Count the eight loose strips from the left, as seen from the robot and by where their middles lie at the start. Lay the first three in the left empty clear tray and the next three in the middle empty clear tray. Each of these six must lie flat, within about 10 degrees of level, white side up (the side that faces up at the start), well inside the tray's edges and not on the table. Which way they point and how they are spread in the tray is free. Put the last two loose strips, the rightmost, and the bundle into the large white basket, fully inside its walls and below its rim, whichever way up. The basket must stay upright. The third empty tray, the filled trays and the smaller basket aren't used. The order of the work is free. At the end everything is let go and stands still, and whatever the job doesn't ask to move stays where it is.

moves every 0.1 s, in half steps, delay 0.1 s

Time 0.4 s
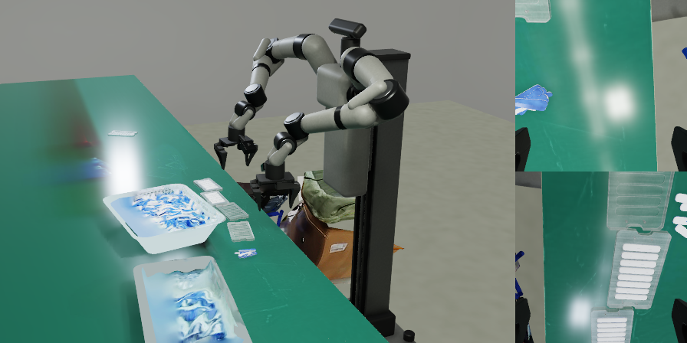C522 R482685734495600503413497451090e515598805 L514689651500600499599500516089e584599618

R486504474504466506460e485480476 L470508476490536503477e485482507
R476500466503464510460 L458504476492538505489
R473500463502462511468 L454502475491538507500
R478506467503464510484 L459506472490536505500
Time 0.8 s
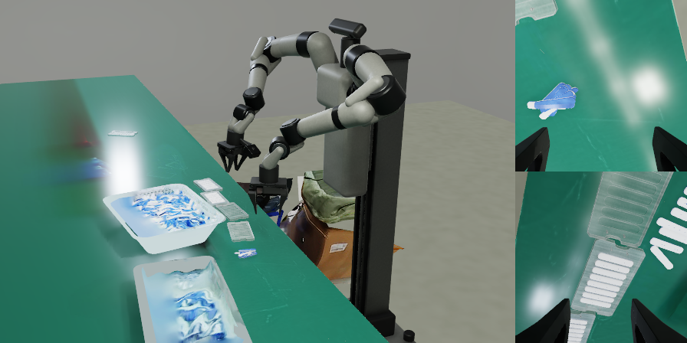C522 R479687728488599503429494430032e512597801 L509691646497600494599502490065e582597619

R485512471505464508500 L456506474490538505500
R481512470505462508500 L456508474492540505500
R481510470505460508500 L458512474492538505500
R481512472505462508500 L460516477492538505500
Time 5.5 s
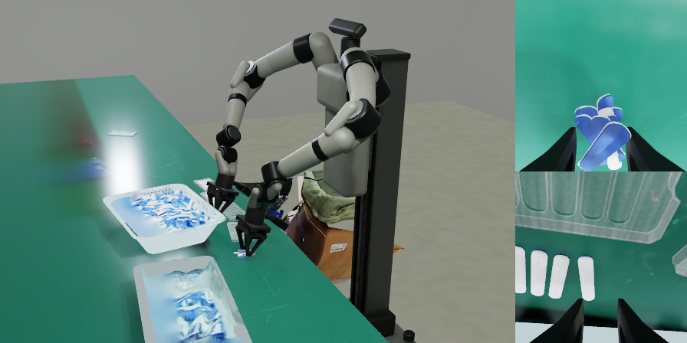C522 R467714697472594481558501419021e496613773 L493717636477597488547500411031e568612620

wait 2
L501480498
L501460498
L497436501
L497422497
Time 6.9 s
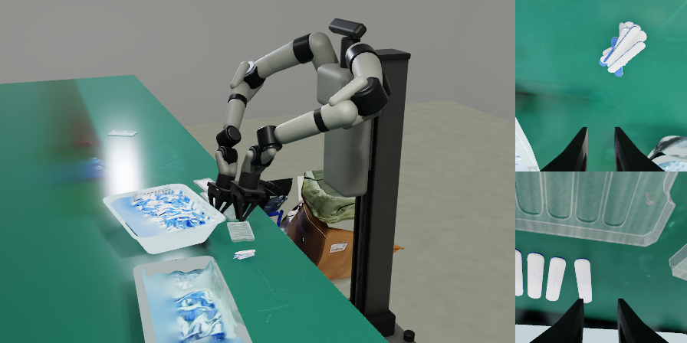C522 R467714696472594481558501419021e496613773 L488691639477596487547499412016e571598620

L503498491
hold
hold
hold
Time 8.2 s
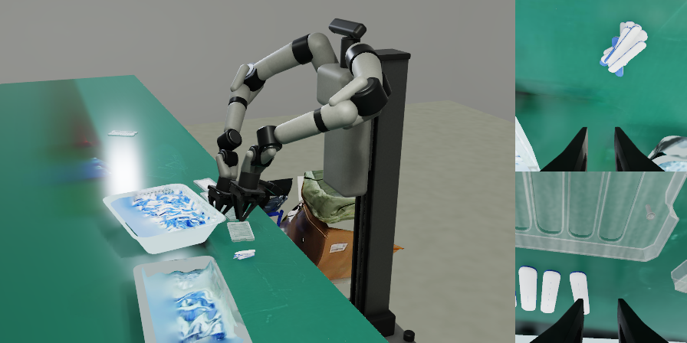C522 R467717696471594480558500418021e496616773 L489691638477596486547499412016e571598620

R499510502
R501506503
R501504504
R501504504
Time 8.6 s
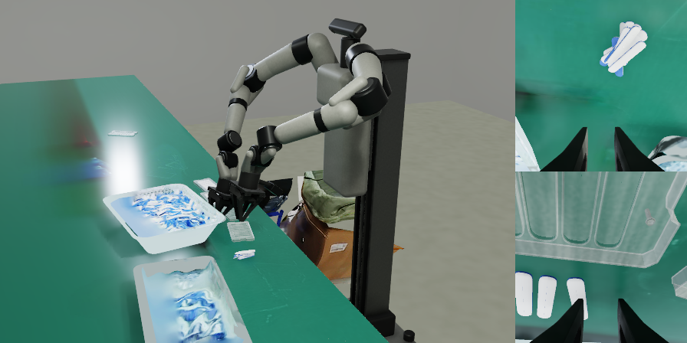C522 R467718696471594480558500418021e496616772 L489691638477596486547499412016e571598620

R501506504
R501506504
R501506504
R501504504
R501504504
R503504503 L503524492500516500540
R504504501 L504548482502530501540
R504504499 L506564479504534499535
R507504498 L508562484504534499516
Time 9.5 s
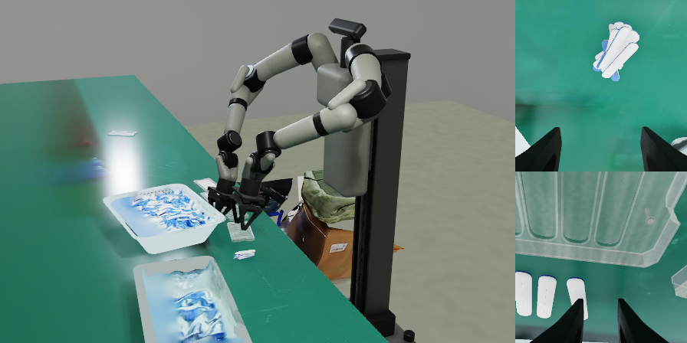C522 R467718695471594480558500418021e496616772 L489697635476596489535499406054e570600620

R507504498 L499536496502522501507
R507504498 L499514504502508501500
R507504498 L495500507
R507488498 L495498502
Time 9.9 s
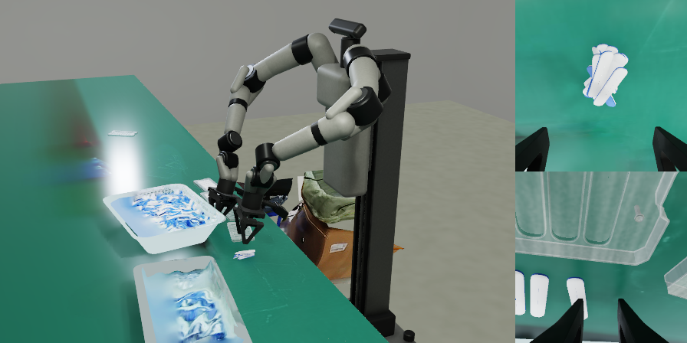C522 R468718694471594479558500419021e496616772 L490703634476597494523499403065e568604620

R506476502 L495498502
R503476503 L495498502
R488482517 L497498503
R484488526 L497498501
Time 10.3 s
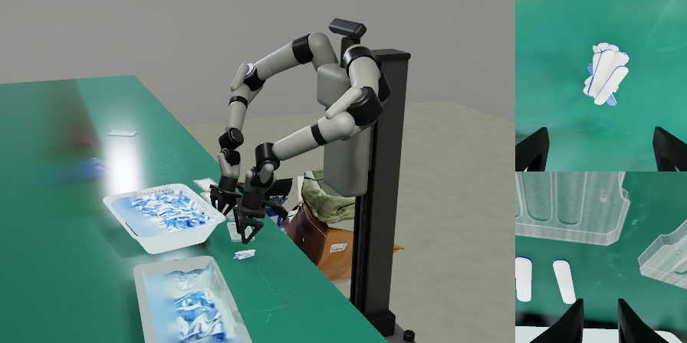C522 R469714693471593478558499419021e496614772 L490703633475597494523500403065e568604620

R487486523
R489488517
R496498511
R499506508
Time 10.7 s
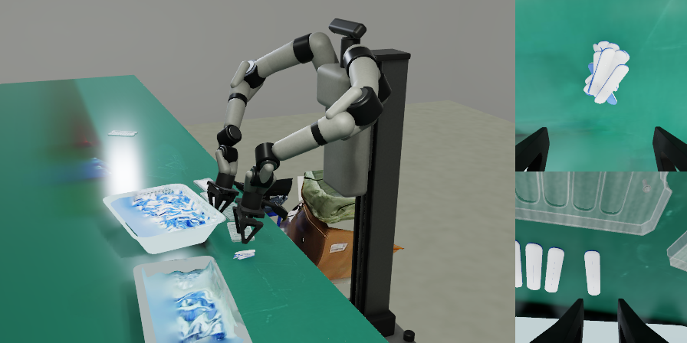C522 R467713696471593480558500418021e497613773 L490703634475597494523500403065e568604620

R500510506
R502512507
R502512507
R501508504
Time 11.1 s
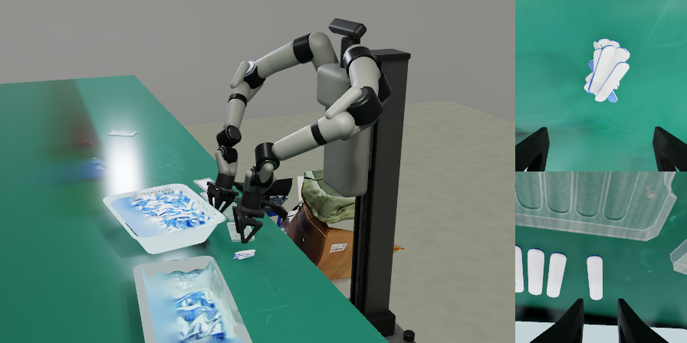C522 R467714696471594480558500418021e497613773 L490703634475597494523500403065e568604620

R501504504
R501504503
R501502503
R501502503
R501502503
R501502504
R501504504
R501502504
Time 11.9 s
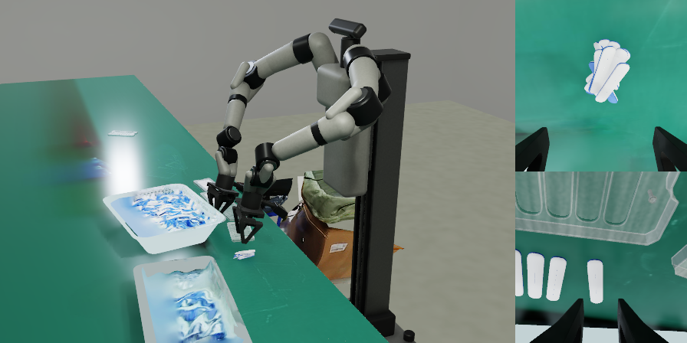C522 R467714696471594480558500418021e497614773 L490703634475597494523500403065e568604620

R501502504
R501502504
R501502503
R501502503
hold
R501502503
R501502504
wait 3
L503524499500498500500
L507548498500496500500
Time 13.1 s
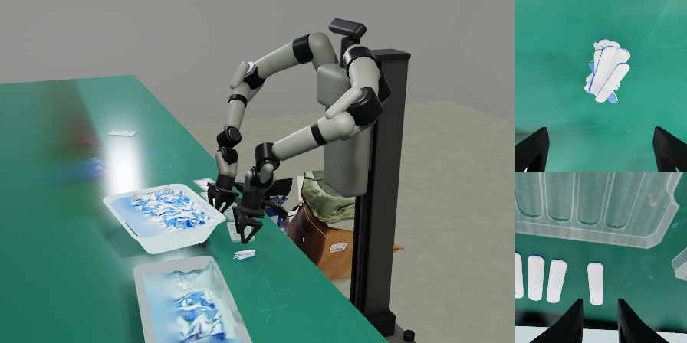C522 R467715697472594480558500418021e497614773 L490704634475597494523500403065e568605620

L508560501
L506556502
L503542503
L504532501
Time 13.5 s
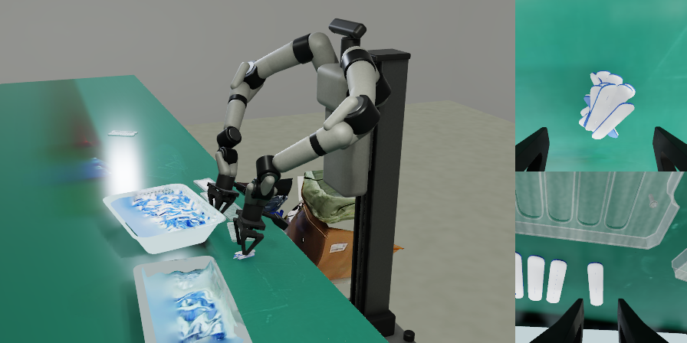C522 R467715697472594480558500418021e497614773 L490713633475597494524500403065e567610620

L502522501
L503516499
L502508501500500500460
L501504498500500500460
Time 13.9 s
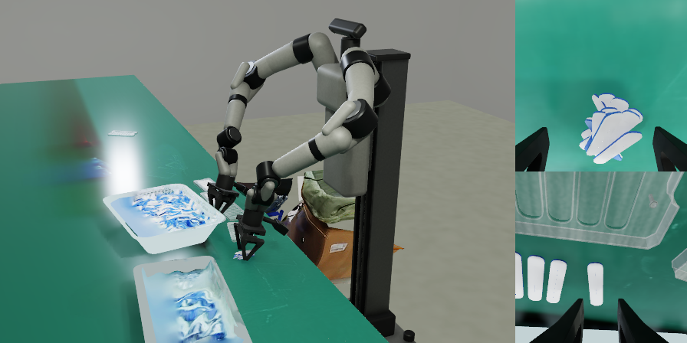C522 R467715697472594480558500418021e497614773 L490717634475597494524500403051e566612621

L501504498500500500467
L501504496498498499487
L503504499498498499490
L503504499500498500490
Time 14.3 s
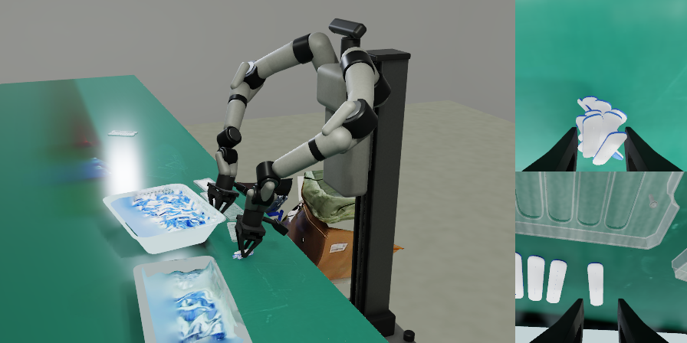C522 R467715697472594480558500418021e497614773 L490716634474597494524501403029e566613621

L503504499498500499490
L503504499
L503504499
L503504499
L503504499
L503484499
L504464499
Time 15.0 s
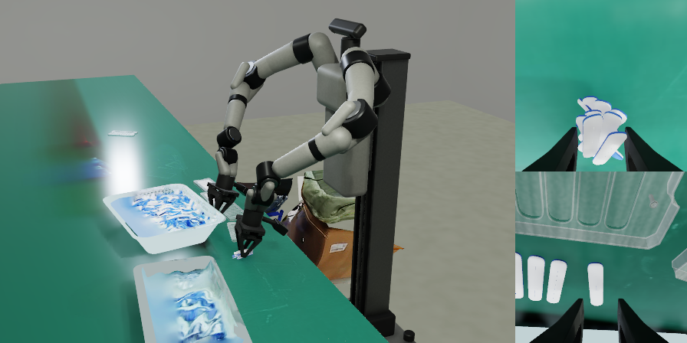C522 R467715697472594480558500418021e497614773 L490716634474596494524500403029e566611620

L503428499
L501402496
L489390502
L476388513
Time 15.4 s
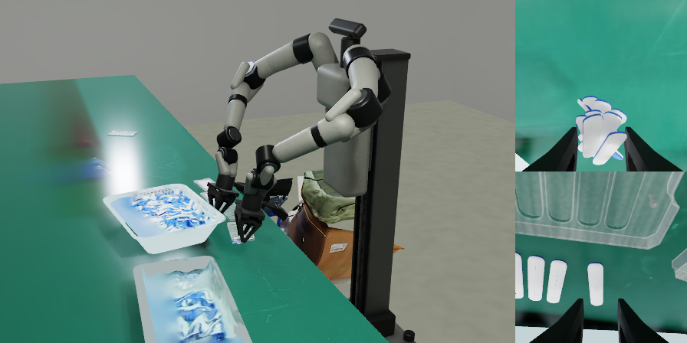C522 R467715697472594480558500418021e497614773 L490702634475597494524500403029e568604620

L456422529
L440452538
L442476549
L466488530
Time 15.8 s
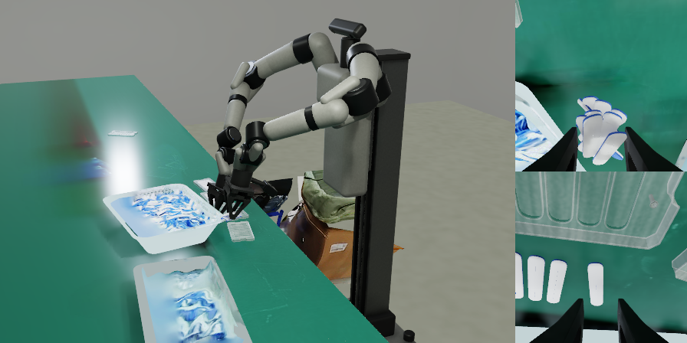C522 R467715697472594480558500418021e497614773 L481689640474596493524500403029e565599622

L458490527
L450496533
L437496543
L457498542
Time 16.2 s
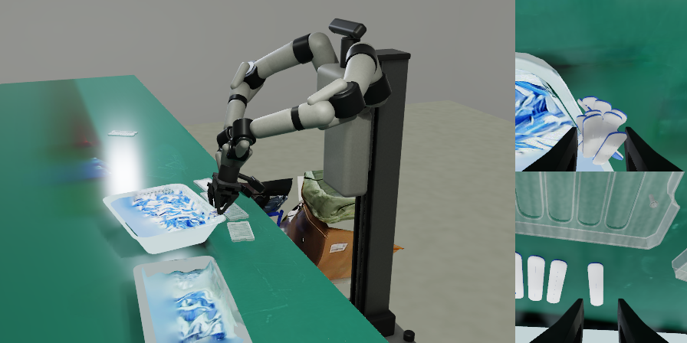C522 R467715697472594480558500418021e497614773 L472687645474596492524499403029e557601625

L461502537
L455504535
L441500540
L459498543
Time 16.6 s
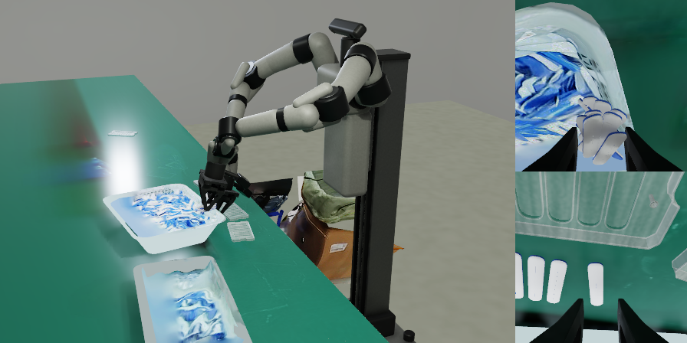C522 R467715697472594480558500418021e497614773 L462687652474596492524499403029e548605630

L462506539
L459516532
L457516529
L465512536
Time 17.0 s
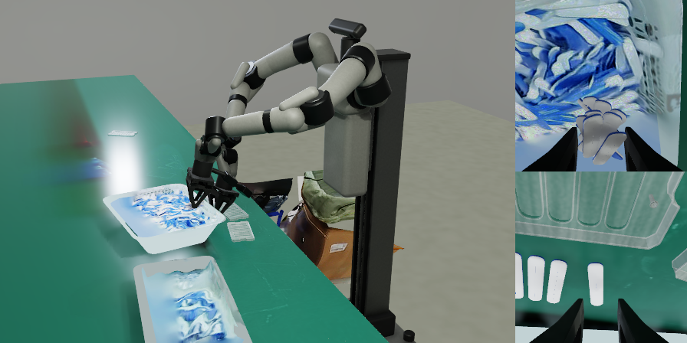C522 R467715697472594480558500418021e497614773 L452689660474596494524500403029e539609637

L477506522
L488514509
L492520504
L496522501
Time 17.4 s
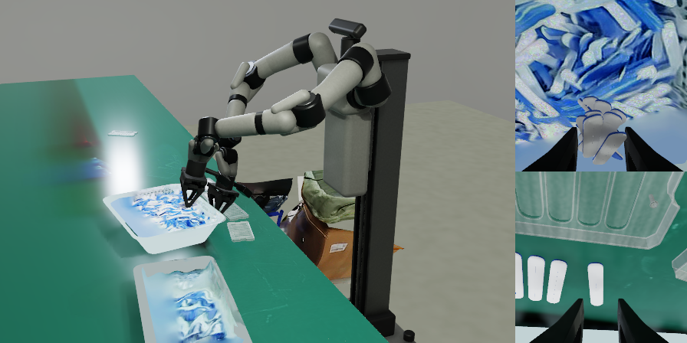C522 R467715697472594480558500418021e497614773 L448691663474596493524500403029e535611641

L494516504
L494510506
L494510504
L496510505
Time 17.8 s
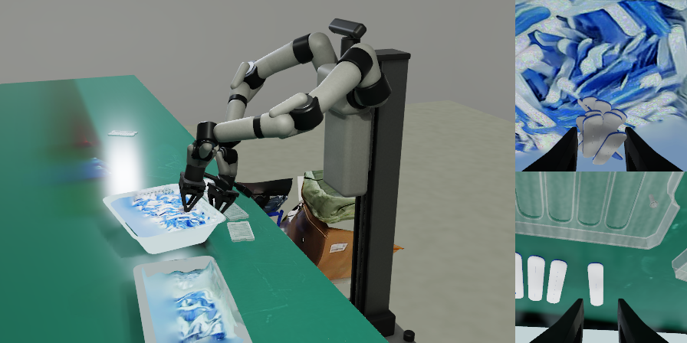C522 R467715697472594480558500418021e497614773 L447694663475596493524499403029e534614642

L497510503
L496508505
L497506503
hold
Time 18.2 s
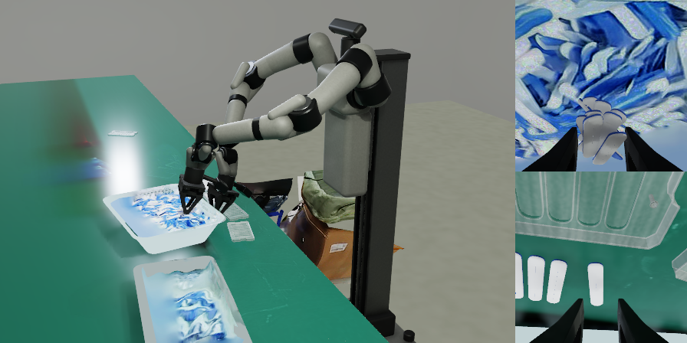C522 R467715697472594480558500418021e497614773 L447696664475596493524499403029e533615643

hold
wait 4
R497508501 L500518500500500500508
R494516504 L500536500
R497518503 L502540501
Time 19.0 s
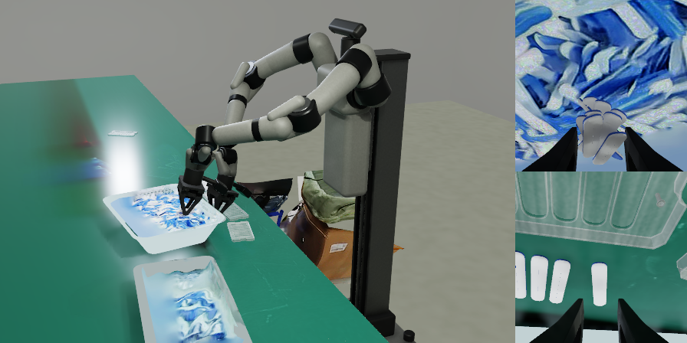C522 R465716698471594480558501418021e497614773 L446699664475596493523499403029e532616644

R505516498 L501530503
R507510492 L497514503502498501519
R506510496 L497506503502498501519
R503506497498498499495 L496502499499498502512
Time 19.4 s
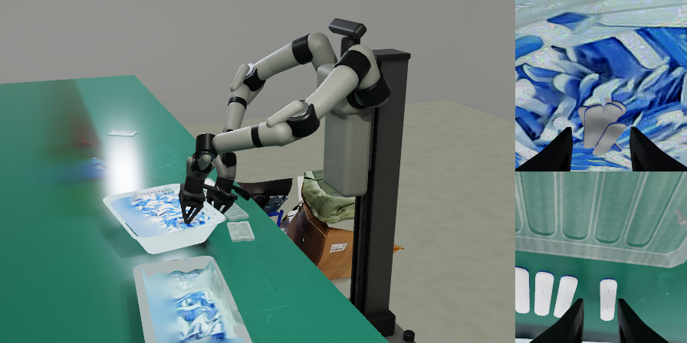C522 R466718698471594481558501418021e497615773 L447704664475597493524499403041e532619645

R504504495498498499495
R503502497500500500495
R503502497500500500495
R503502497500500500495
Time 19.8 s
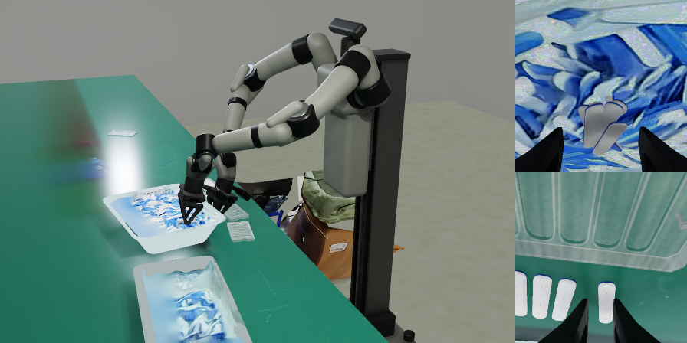C522 R466718698472594480558500419013e497616773 L446704664475597493524500403047e532619645

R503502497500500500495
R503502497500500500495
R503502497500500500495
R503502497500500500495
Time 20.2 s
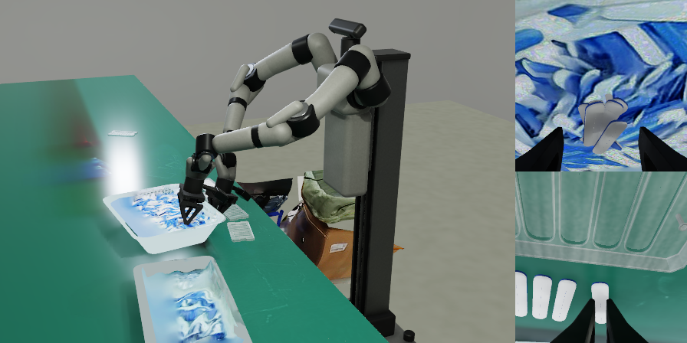C522 R466718698472594480558500419007e497616773 L446704664474596493525500403047e532619645

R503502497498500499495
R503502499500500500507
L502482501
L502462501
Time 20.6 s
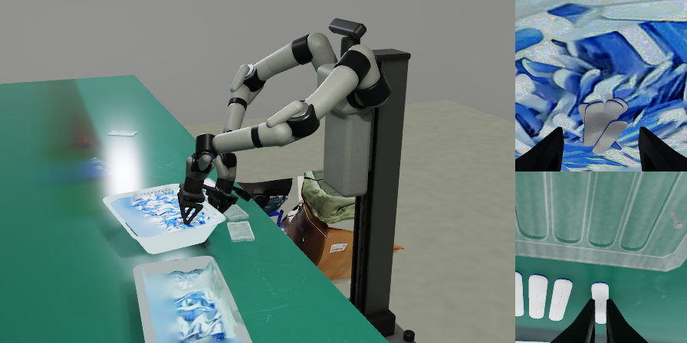C522 R466718697471594479558500419007e497616773 L447704664475597493524500403047e532618645

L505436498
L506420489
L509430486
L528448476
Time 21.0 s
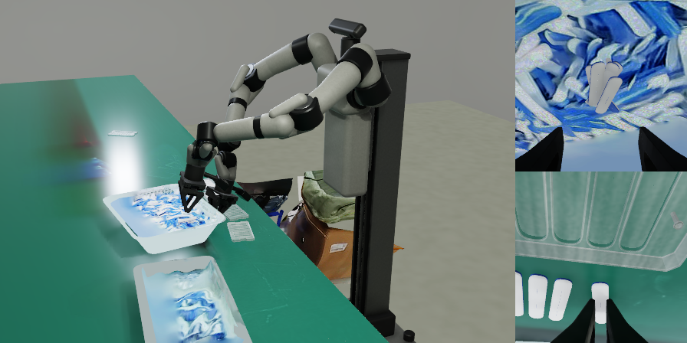C522 R466718697471594479558500419007e497616773 L447692664474596494525500403047e535613641

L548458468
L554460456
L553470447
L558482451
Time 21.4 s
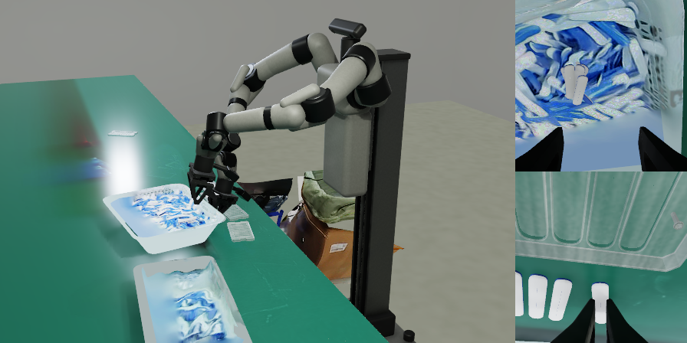C522 R466718697471594480558500419007e497616773 L457684657474596493524499403047e544605633

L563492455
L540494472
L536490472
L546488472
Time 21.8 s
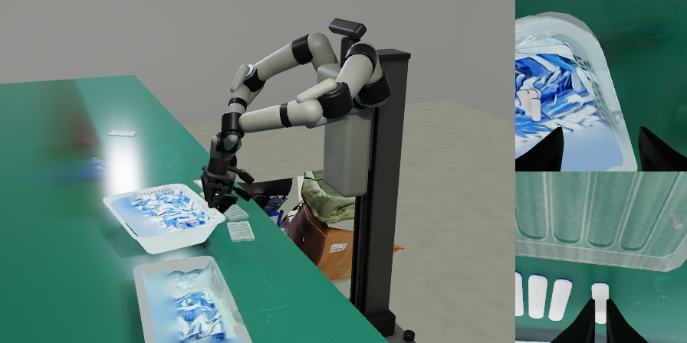C522 R466718697471594480558500419007e497616773 L467683650475596492525499403047e554601627

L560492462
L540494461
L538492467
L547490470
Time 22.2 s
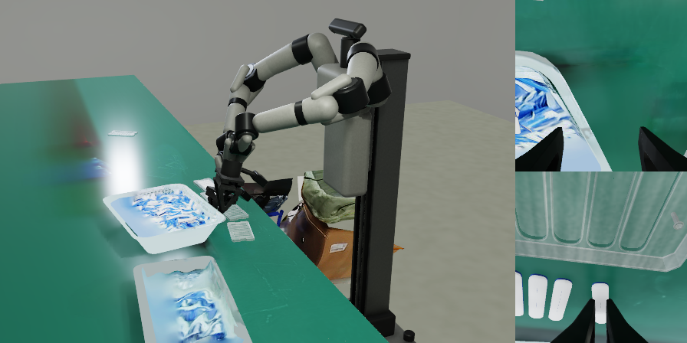C522 R466718697471594480558500419007e497616773 L476683643475597493525499403047e561598623

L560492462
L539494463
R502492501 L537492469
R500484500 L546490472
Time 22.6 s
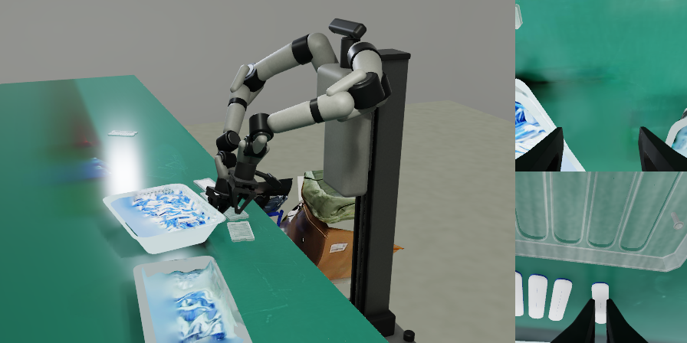C522 R466718697471594480558500419007e497616773 L486683637475597493525499403047e570594621

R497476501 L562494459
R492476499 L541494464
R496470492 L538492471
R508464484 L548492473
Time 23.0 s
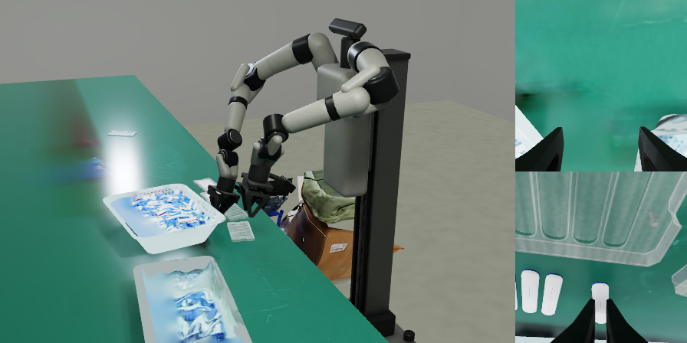C522 R468716697472594480559500419007e497614773 L496682630474596493525500403047e580590621

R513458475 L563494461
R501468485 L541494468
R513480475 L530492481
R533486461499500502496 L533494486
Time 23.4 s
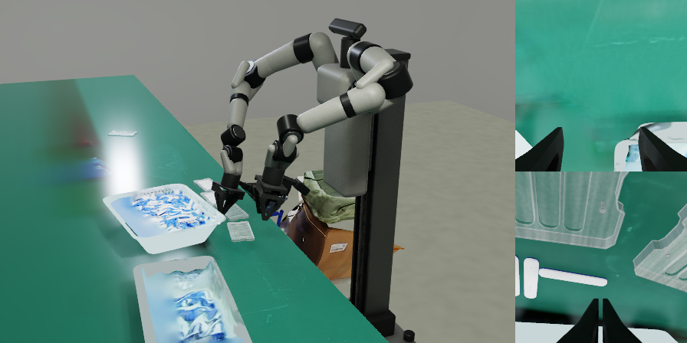C522 R472712694472594480559501419003e496613773 L504682624475596492526499403047e587588621

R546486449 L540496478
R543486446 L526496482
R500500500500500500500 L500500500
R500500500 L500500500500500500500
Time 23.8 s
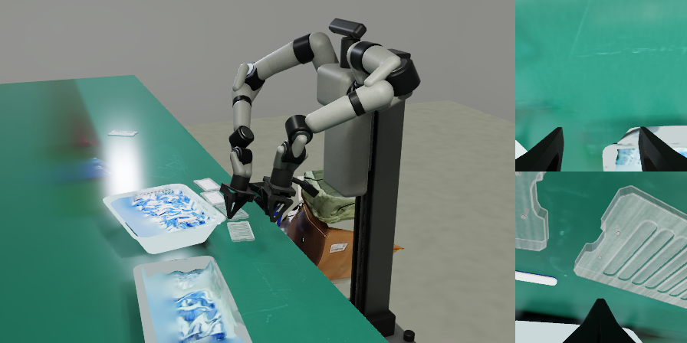C522 R480711686472594480560501420000e496615770 L510682620475596492526499403047e591586622

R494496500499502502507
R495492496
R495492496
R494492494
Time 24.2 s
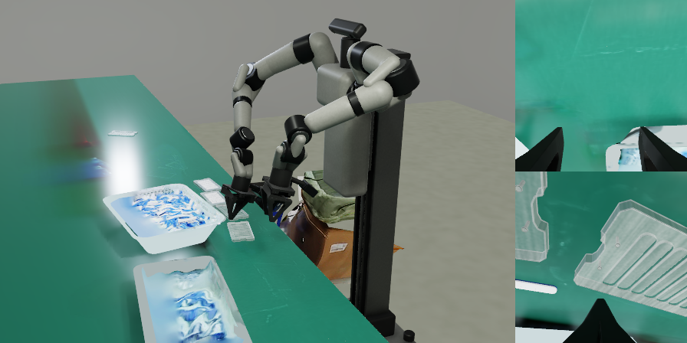C522 R480712687472594481560501420000e496614770 L509682620475596493526499403047e591586621

R493492495
R487484500492486504530
R479478505488472509530
R463478519485468512519
R446480531485468512500
R447486534488470510500
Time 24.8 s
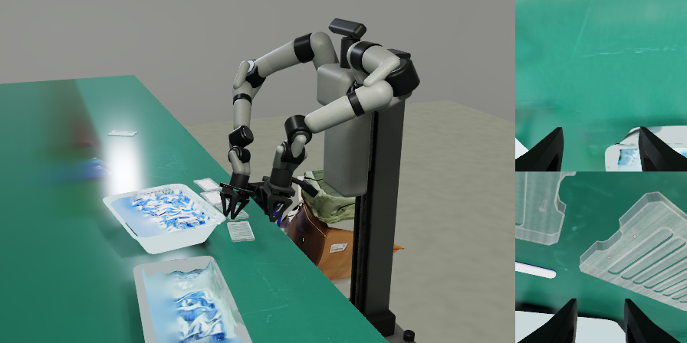C522 R477711688473590464577497436029e497612773 L509682620475596493526499403047e591586622

R448490532490474511500
R459490524490480509500
R467490516490480509500
R468492512490478509500
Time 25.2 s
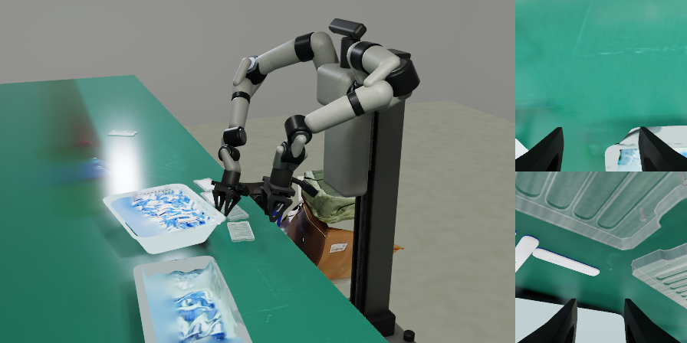C522 R472711693475586456586499449029e498610776 L509682620475596493526499403047e591586622

R471492511491480507500
R478496509494492504500
R486500503
R493504502
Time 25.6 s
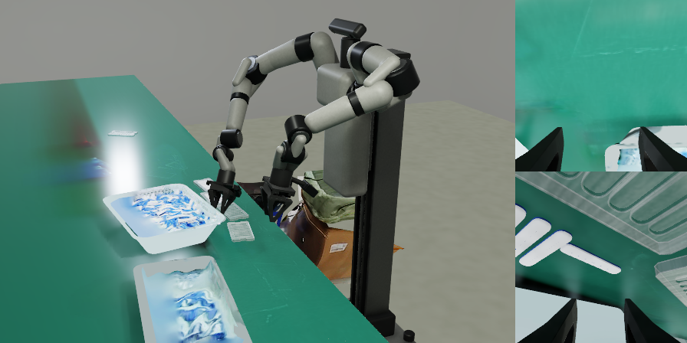C522 R468712695477583450591500458029e498610777 L509682620475596493526499403047e591586622

R491504501
R489504500
R491500497
R493494495
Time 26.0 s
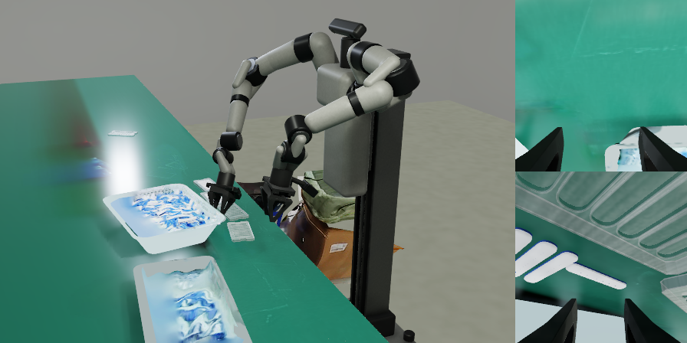C522 R468715696477584450591500458029e498612777 L509682620475596492526499403047e591586622

R493490495
R491490497
R491490495
R491490495
R491490495
R491490497
R491490497
R492490497
R492490497
R492492497
R492492497
R492492497
R492490497
R492490497
R492492497
R492492497
R492492497
R492492497
R494494498
R496494499
R496496499
